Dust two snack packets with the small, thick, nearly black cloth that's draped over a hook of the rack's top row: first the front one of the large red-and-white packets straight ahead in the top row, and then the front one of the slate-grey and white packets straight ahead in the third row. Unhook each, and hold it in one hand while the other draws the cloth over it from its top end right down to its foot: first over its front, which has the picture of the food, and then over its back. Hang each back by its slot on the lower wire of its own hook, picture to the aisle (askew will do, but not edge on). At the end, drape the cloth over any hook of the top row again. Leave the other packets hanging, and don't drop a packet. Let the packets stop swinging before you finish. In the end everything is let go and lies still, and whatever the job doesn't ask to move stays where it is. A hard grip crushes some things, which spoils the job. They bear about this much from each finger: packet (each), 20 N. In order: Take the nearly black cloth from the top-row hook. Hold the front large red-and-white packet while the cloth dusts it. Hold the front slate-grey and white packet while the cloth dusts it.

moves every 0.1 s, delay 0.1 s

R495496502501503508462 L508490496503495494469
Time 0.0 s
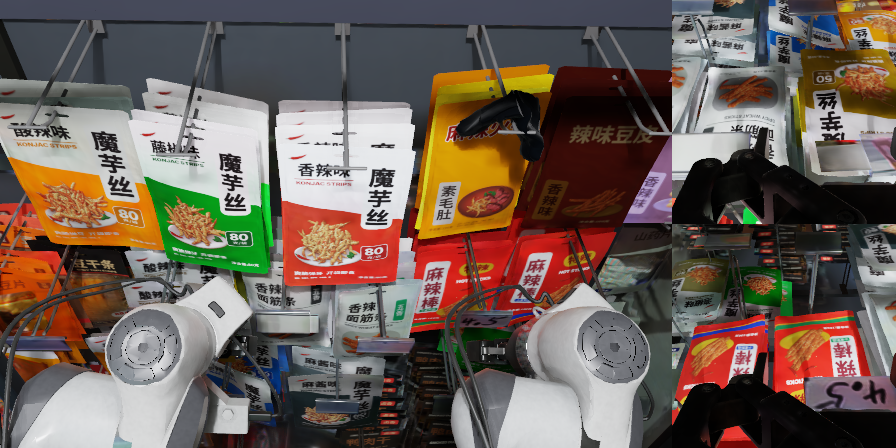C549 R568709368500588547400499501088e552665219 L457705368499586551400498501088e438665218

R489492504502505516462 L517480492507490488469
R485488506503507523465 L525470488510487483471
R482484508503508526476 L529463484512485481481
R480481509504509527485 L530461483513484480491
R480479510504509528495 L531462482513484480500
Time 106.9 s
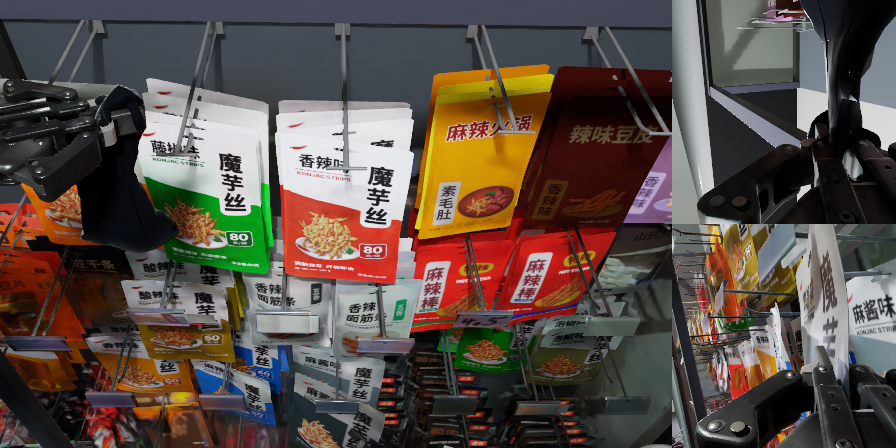C549 R514810381423462551545524586008e626737315 L461585354587510548452499588010e402661236

R498513522506506497500e489514513
R497511521506505497500
R497508521507504497500
R498506521507504497500
R499505517506503498500
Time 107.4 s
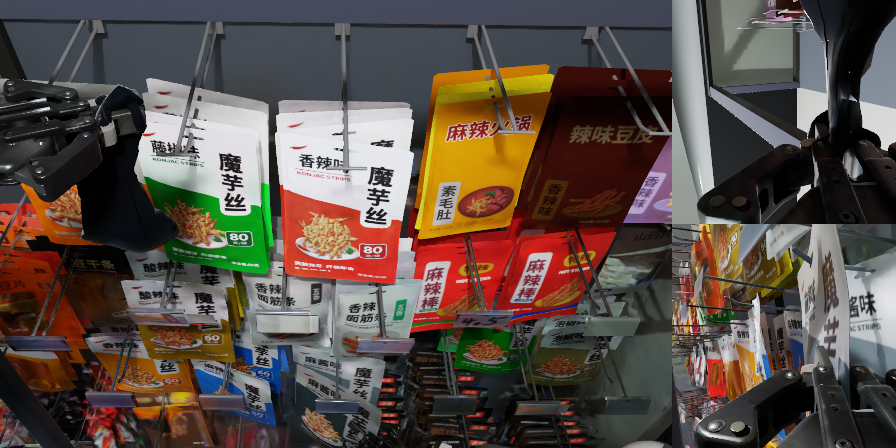C549 R514813386425462554552516584008e624739318 L461585354587510547452499588010e402661236

R499504516505503498500e490504515
R499503515505503498500e489502517
R498503514506502498500
R497503510505501498500
R499505510504501498500
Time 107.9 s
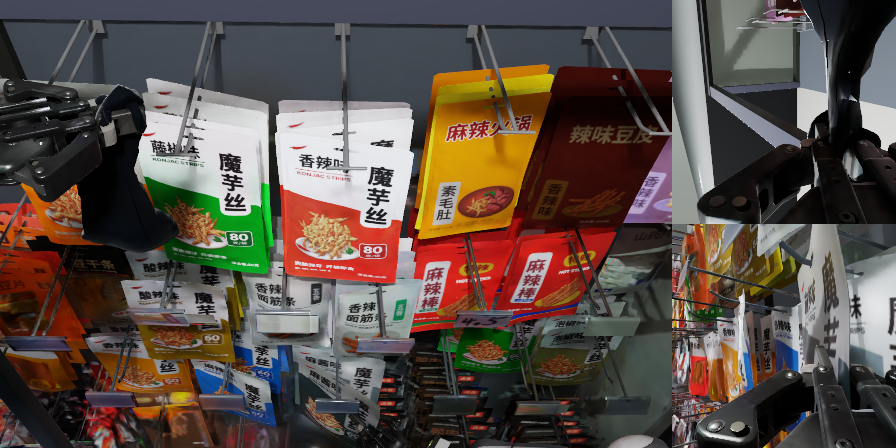C549 R515814391427461555556510582008e622740321 L461585354587510547452499588010e402661236

R500506510504502498500e491502513
R500505509503502499500e490501514
R498505506
R497504503
R497503502
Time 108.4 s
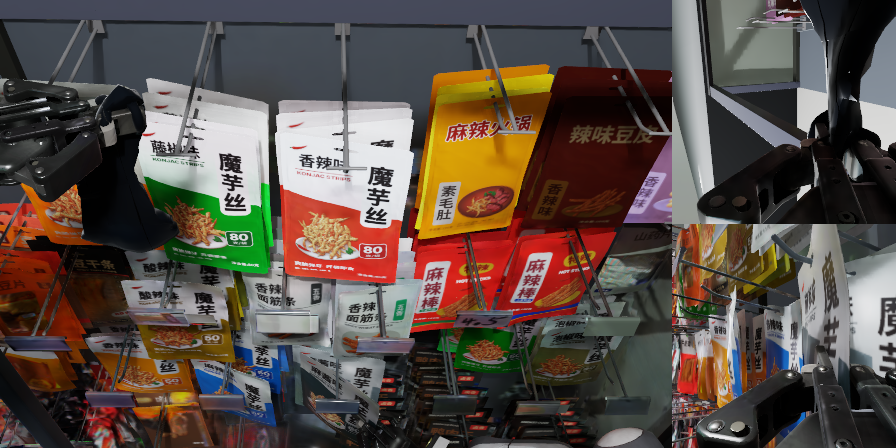C549 R515814393428460556559506581008e620740324 L461585354587510547452499588010e402661236

R499503502
R499503502
R499502501
hold
hold
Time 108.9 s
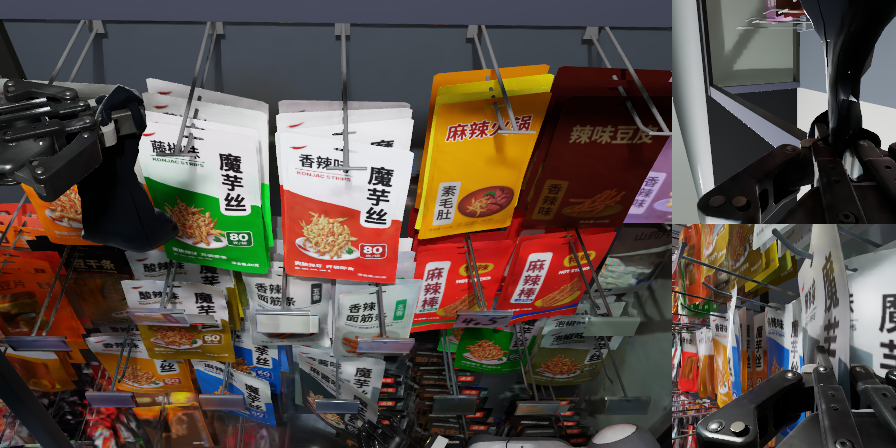C549 R515815394427460555558505581008e619741325 L461585354587510547452499588010e402661236

hold
hold
hold
R500500500500500500538
R500500500500500500538
R500500500500500500535
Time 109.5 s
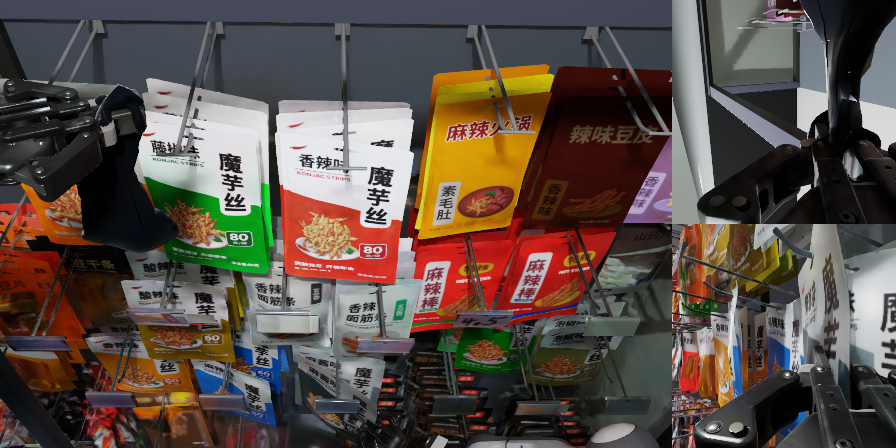C549 R514815394427460555558505581015e619741325 L461585354587510547452499588010e402661236

R500500500500500500525
R500500500500500500516
R500500500500500500507
hold
hold
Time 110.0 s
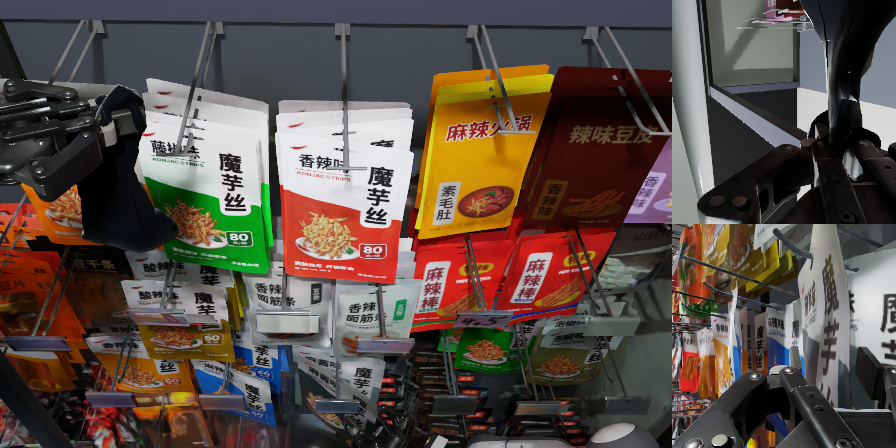C549 R514815394427460555558505581045e619740325 L461585354587510547452499588010e402661236

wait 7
R508501501500501498500
R516501501500502497500
R524501501500504495500
R529500500500504494500
R531499499500504493500
R530498498500504493500
R525496503500506494500
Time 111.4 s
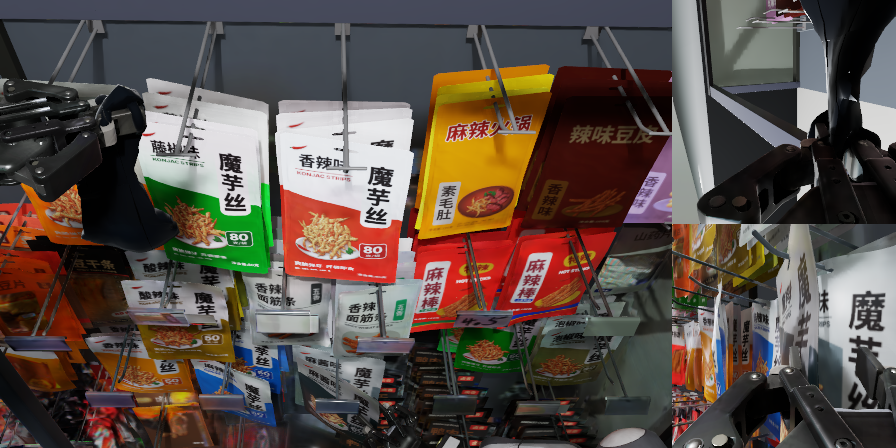C549 R522817395428462558562503578045e621739323 L461585354587510547452499588010e402661236

R520495507500509495500
R518495502499508496500 L514502503500495500490
R518496495498507496500 L528503507500491500490
R517496491497505496500 L536506508499489500490
R522497483496503495500e516481478 L542510509498486500490
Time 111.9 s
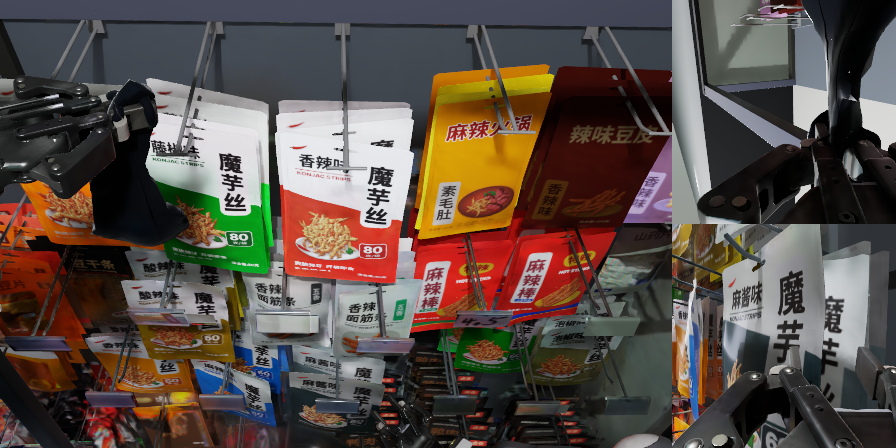C549 R530817397433464564569501572045e624737319 L465584355586509551449498586010e404661234

R524496477496502494500e518477475 L543511510498484499490
R524496474496500494500 L539511508498485499490
R520490470498499494500 L539511508498485498490
R514486467500499494500 L539510508498485498490
R509483469502498495500e515478471 L536509507498486498490
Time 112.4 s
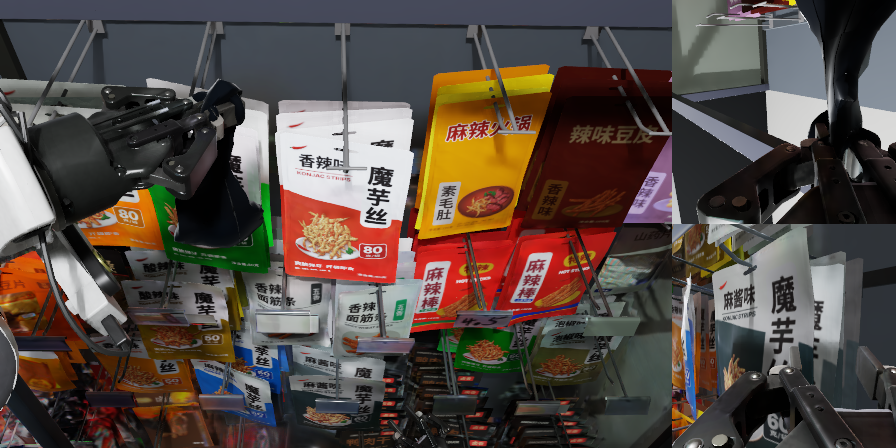C549 R539817391434468568572501569045e628733312 L482586358575509565435497576010e416659229

R498473469506498496500e514483469 L535509507498486498490
R491465469510499496500 L534508507499486498490
R485459470513500496500 L534507507499486498490
R486466477510500496500 L525506504499489499490
R485464477511500497500e508489475 L525505504499489499490
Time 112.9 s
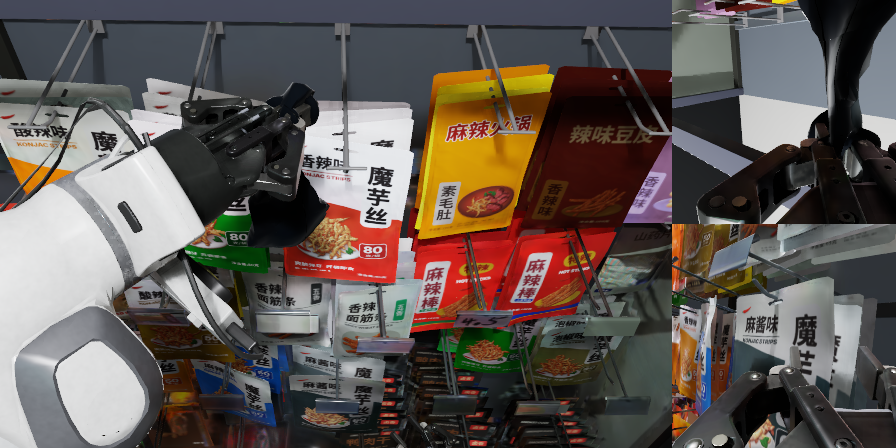C549 R538808382434462565572492569045e632730303 L497589362564509576424498564010e428658226

R485461475512500497500e508489473 L527504504499488499490
R484456472514500497500 L532504505499486499490
R488465477511501497500 L526503504500488499490
R487464476512501497500 L524502506500488499490e533502500
R486462474513501497500 L524500508500488499490
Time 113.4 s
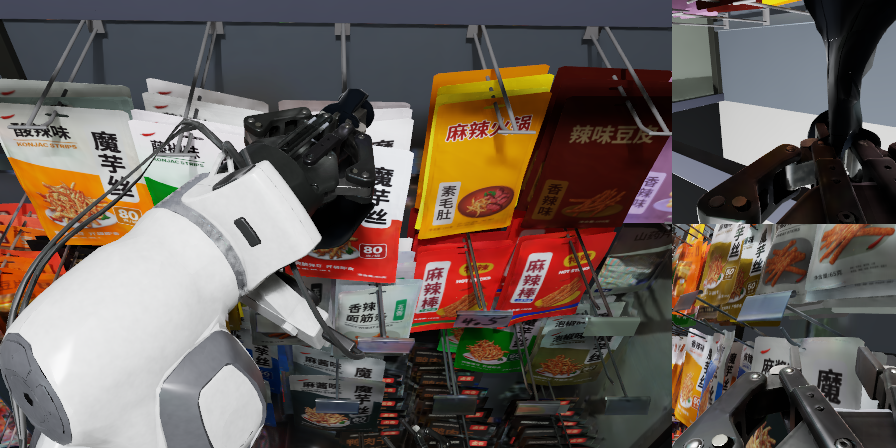C549 R532796375435453559573482566045e634729297 L509591364554509584416499554010e442658225

R484456472515500497500e506487477 L527499508500487499490
R487463476512500497500e505487478 L522497507500489499490
R491460477511500497500 L515497514500490498490
R492459477511500496500 L508497520499490496490
R491454474512500496500 L505498526499490495490
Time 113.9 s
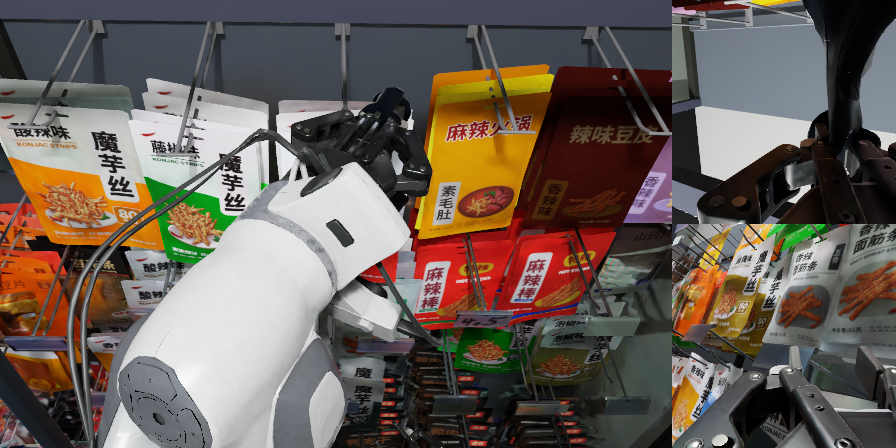C549 R527784368435445552574471561045e635728291 L516593368543509590410501543010e454659226

R493464479509499496500 L505497520499492496490
R499461482507497495500e503465480 L505497521500492496490
R505457485506496494500e502455477 L505497522500492496490
R509451486505495493500 L505498526499491495490
R507461487502495494500 L505497520499493496490
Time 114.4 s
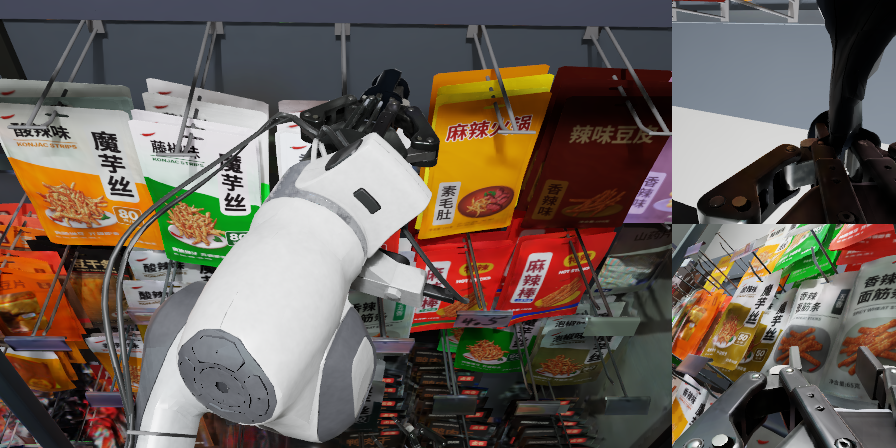C549 R527770365434440545573463557045e636721287 L517595378534509593406507534010e462658230

R507461485501493493500 L505497522500493496490
R506459484501493493500 L506497523500492495490
R507454484501492493500 L506498526499491495490
R505463485500493494500e489444480 L506497521500493496490
R506463485499493494500e486442478 L504497517500494495490
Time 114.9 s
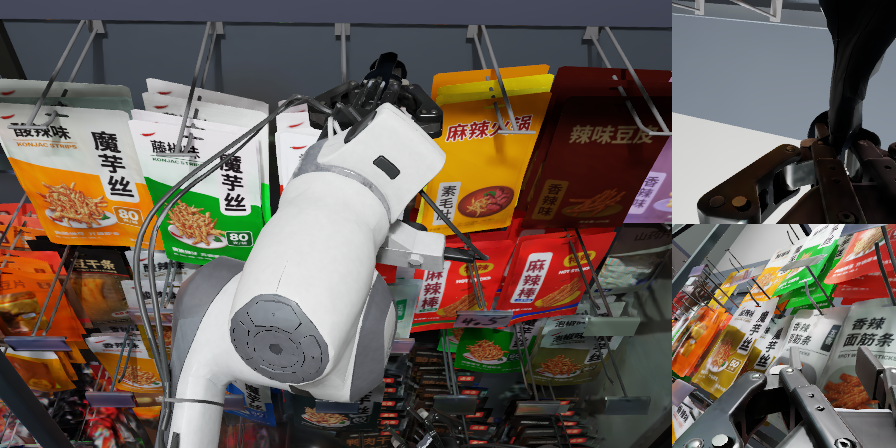C549 R531755364429441539569456558045e635706280 L517597388526509596404513525010e470657236

R506460486499494494500 L501498514499495493490
R507455486500494494500 L500499513498495491490
R505465487499495494500 L501498509499496492490
R504466487498494494500 L498499505499497490490
R504464487498494494500 L495500501499497487490
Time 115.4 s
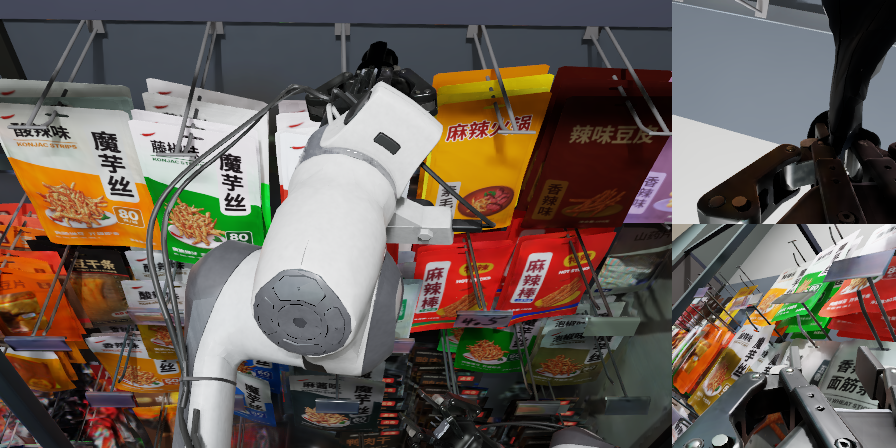C549 R535740362425442532563450559045e630690273 L515598394521510597404522518010e475657240

R505459488499494494500 L492502498498498485490
R502469489498495494500 L493503497498499488490
R502470489497495493500 L490505495498498487490
R502468489497495493500 L488506494498498486490
R504463489498495493500e456450479 L486507493498498484491
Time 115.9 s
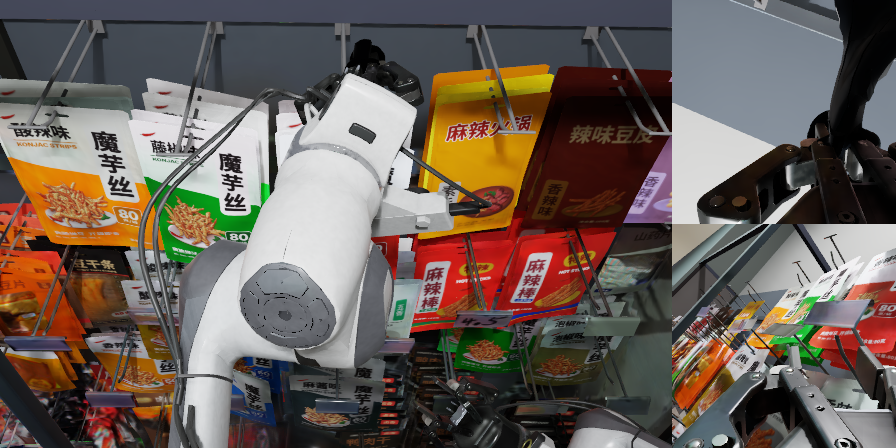C549 R539724360421444525558445560045e621675267 L511599396520509597408537516010e475657240

R502474490497496494500e462459483 L489507492498498487490
R502475491496496494500 L489508490498498487491
R503471491497496495500 L489508488498499486490
R503465492497495495500 L488509488498499484490
R501475494497496495500 L491508488498499487490
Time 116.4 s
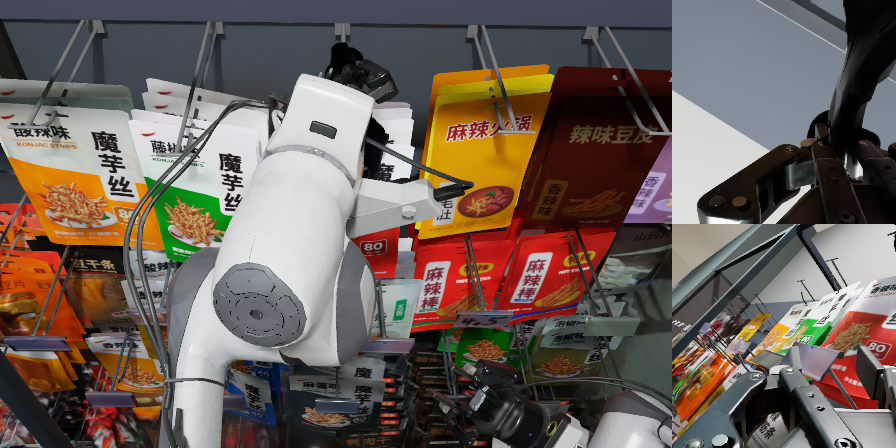C549 R542709358417447519552439560045e610663259 L506601397520509598416553512010e475657240

R501475497494497495500 L491509488498499487491
R502471499493497496500 L490509488498499486490
R503464501492497496500 L488510488498499484490
R501475501492498497500 L491509488498499487490
R500474505489499498500 L491509488498499487490
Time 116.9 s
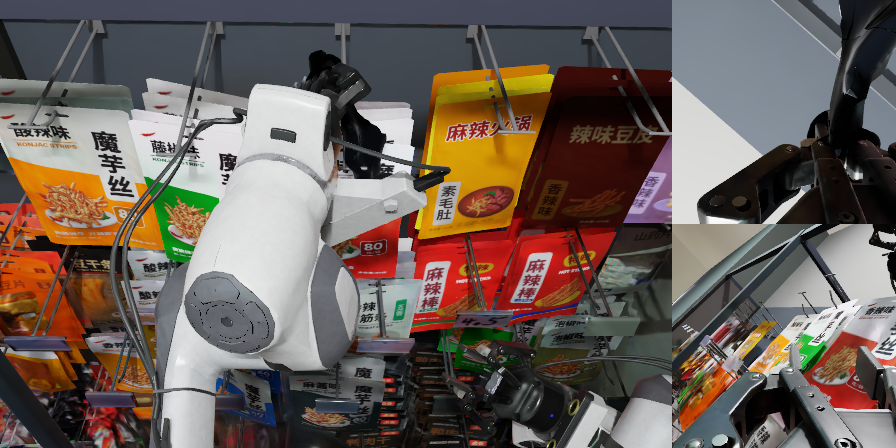C549 R544695357414452516546437563045e598657250 L500603397520509598426567509010e474658238

R498469508485501500500 L491509487498499486490
R497462511483501500500 L489510487497499484491
R496472508485502500500 L492509488498499487490
R496472509484503500500 L492510488498499487490
R495470510482504501500 L492511488498499486490e492506486
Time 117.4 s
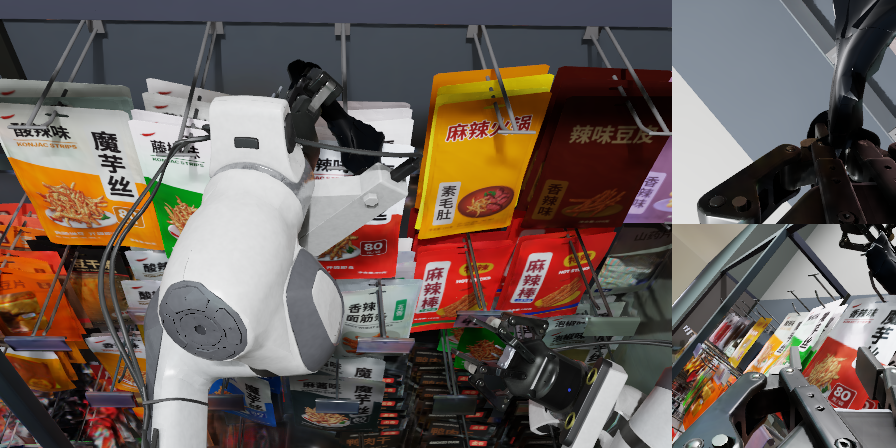C549 R545681360413456521545444570045e588656241 L495606397520509598438578505010e474659237

R494465512481504501500 L491512488497499484490e491506486
R494474509484503500500 L494510488498500487490
R495474509484504500500 L495511488498500487491
R497472512482504500500 L496512488498500486490
R497467514480504500500 L495514488497499484490
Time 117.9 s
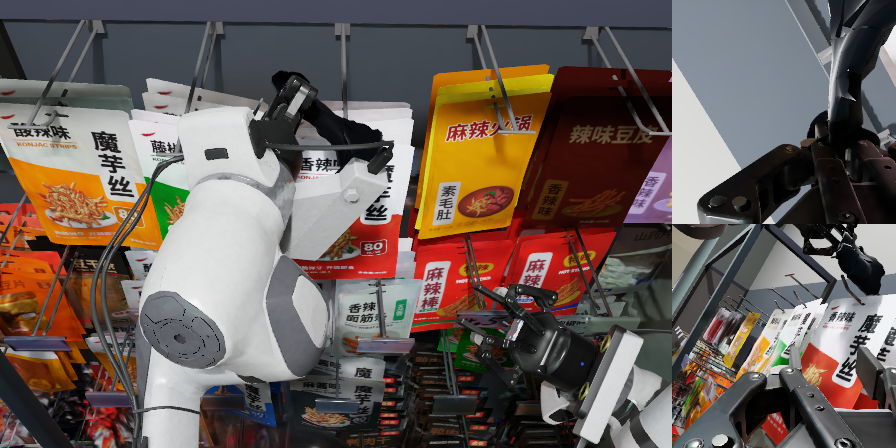C549 R545666363413460530547455576045e580659230 L491609396520509598452587502010e472659235

R498476512484504500500 L497512488498499487490
R499474514483504500500 L497513488498499487490
R500472516482504501500e479502491 L497514488498499486491
R500467519480504500500e478499494 L496516488498499484491
R500476517483504500500 L498513488498500488490
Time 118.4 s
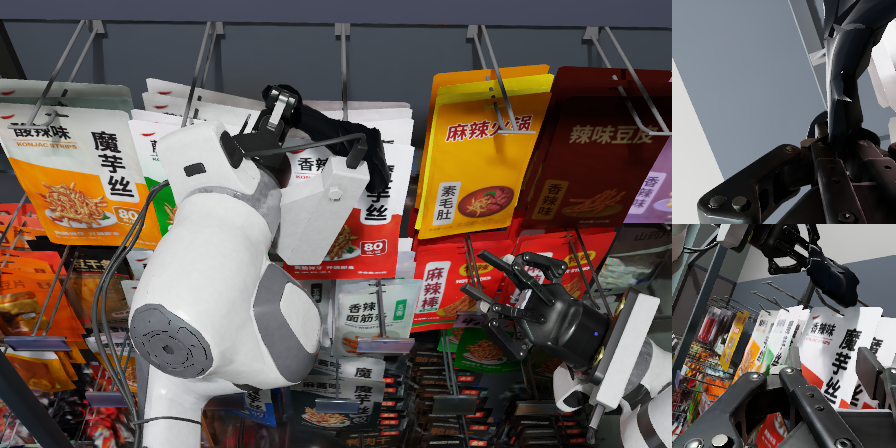C549 R544652366414466538549468581045e573663224 L488613396519509598468595497010e472660234

R497476519484505499500 L498514488498500487490
R495475521484506499500 L497514488498499486490
R492470523482506499500 L496516489498499484490
R494479520485505499500 L498512489498499488490
R491478521486506499500 L501508489499500493490
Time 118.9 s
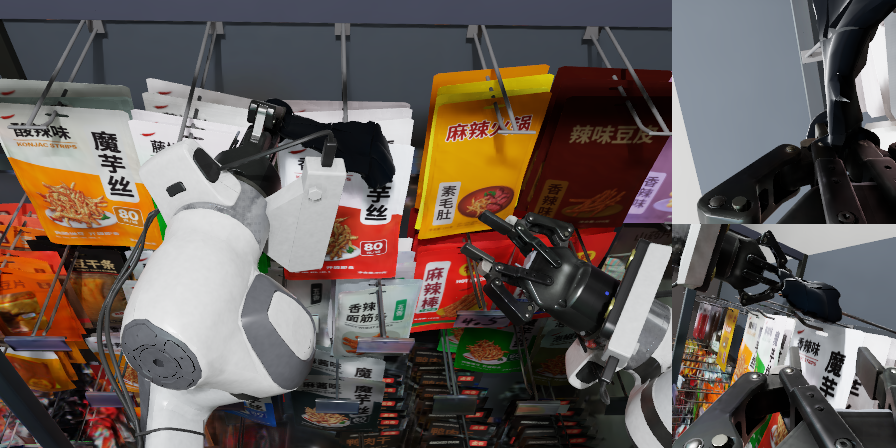C549 R542637369415474546551478583045e568662223 L485618396519509598484599494010e472661232

R490478523486507498500 L504504488500501496490
R486474526485508498500 L505502488
R489481524487507498500 L505501489
R489479526487507498500 L505501489
R490478529486507498500 L504501490
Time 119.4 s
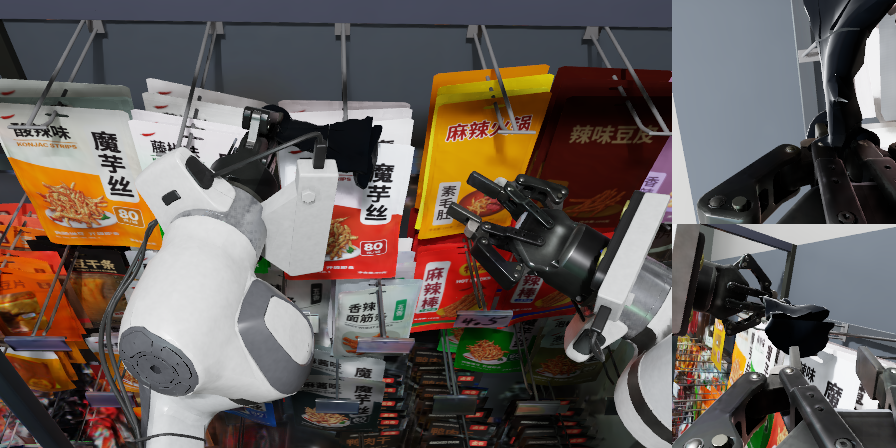C549 R536624372417482552555485582045e564661223 L485619396520509598489599493010e471661231

R489476532485508498500 L502501493
R491483531486507497500 L500501497
R493487531487507497500
R496491530488506497500
R497493529489506497500
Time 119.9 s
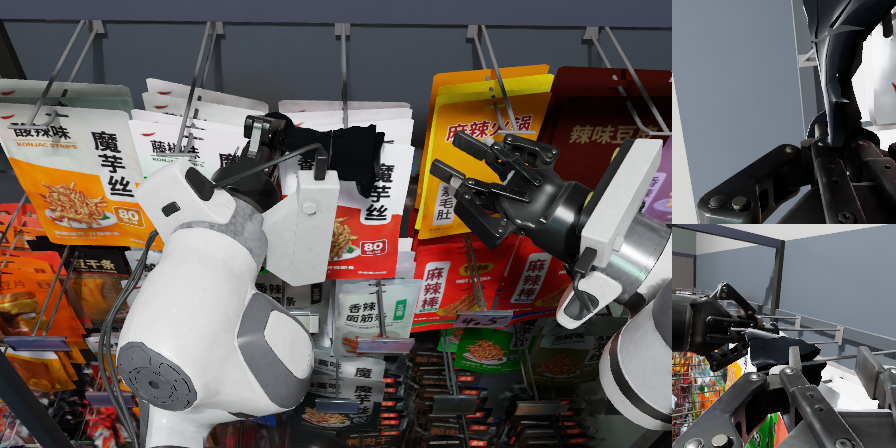C549 R530612375419489557558491581045e559658226 L486620393521508598490599494010e470663229

R498495528489506498500
R499498527490506498500
R500501526491506498500
R502503524492505499500
R502503524492505499500
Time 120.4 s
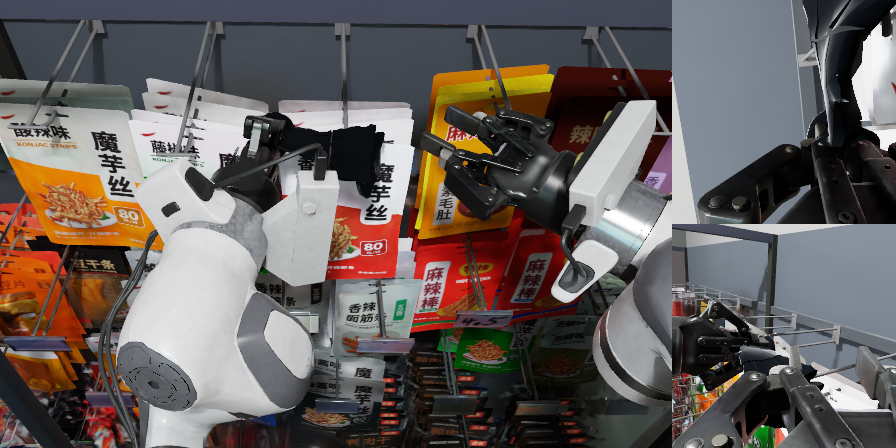C549 R527606378420494560560494580045e557655230 L486620393521508598490599494010e470663229

R502504523492505499500
R502503523492505499500
R503505522493505499500
R504508522493505499500
R505511521494505499500
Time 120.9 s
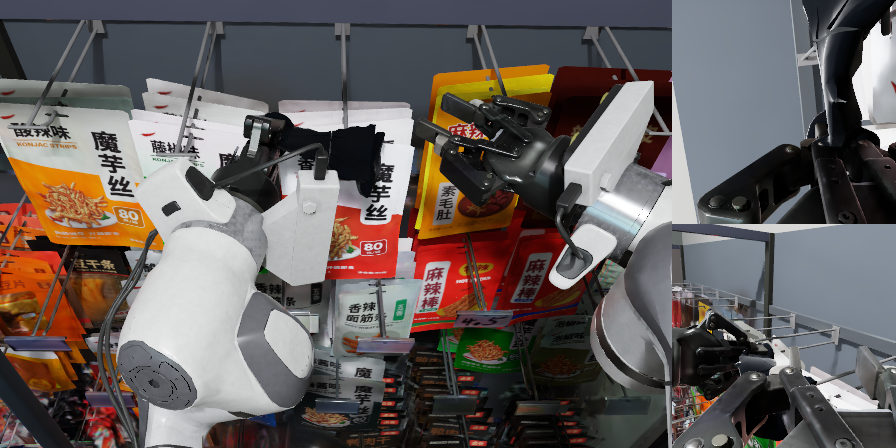C549 R526603379421496561561496579045e556654231 L485620393520509598489599493010e470662229

R506512520494504500500
R506512519494504500500 L501498500
R506512519494504500500 L501498500
R504510517495504500500 L501498500
R502506512497502500500
